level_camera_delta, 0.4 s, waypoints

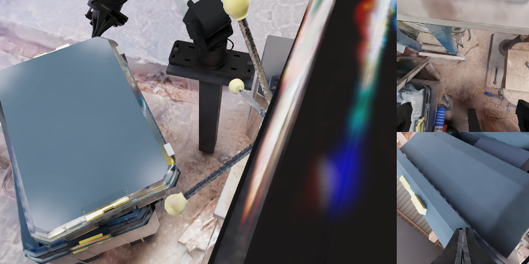R -282 691 658, -40 33 -86, 72 69 -7, 0. L 458 346 135, -10 88 -46, -97 2 25, 90. Camera 1128, 0 89 47, 100 0 0

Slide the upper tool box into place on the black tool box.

R524493474495490489500
